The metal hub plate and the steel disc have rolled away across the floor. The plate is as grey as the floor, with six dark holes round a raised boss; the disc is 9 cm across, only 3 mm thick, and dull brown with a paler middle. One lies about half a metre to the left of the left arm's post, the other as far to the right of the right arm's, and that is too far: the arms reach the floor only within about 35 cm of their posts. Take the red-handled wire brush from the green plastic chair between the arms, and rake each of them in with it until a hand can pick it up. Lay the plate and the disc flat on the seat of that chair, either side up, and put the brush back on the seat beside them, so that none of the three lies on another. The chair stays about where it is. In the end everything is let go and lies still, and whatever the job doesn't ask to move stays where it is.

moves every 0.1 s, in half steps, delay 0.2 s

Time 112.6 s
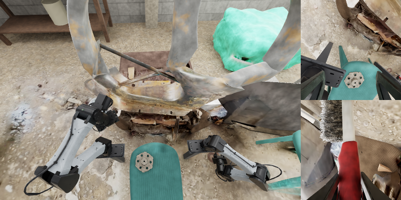C559 R650804302532547582412548506030 L444679319507597521584483551074

R503498482492500501490
R503498484492500503490
R507498483492500501490
R509498483492498501490
R511500485494500498490
R511500487494500497490
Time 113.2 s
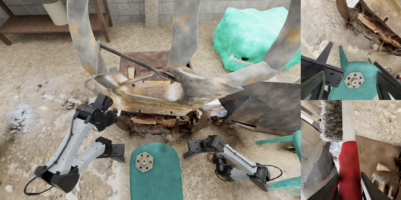C559 R649803302530549582411546506030 L444679319507597521584483551074

R511500487496500496490
R511500489496500496490
R513502491496500494490
R511502491
R517498491
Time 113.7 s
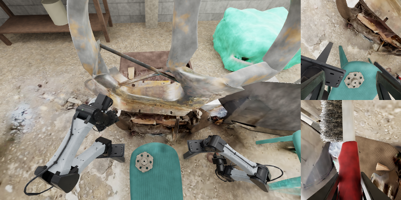C559 R649803301530550581411545505030 L444679319507597521584483551074

R523496492
R528492494
R532486495
R532470495498498494490
R532456497499498492490
